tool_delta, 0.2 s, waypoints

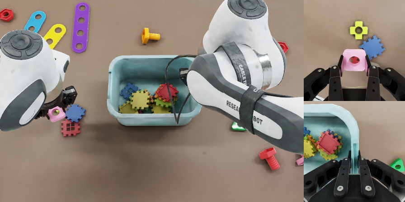R 130 756 350, -12 99 -1, 99 12 0, 14. L -262 778 284, -12 99 0, 88 11 47, 42. Camera 856, 1 93 38, 100 -1 0

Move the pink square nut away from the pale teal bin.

R500500500500500501486 L512455511492499501480
